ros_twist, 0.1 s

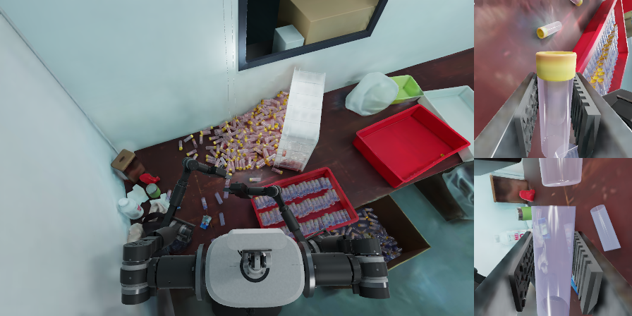R 469 114 138, 22 86 -46, -4 -46 -89, 26. L 554 103 144, -1 -76 -65, -36 -60 71, 21. Camera -93 48 1462, 51 0 -86, -2 -100 -1

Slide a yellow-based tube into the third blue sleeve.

right_twist: {linear: {x: 0.000, y: 0.000, z: 0.000}, angular: {x: 0.00, y: 0.00, z: 0.00}}
right_gripper: {position: 0.022}
left_twist: {linear: {x: -0.052, y: 0.008, z: -0.009}, angular: {x: -0.01, y: -0.03, z: -0.01}}
left_gripper: {position: 0.014}
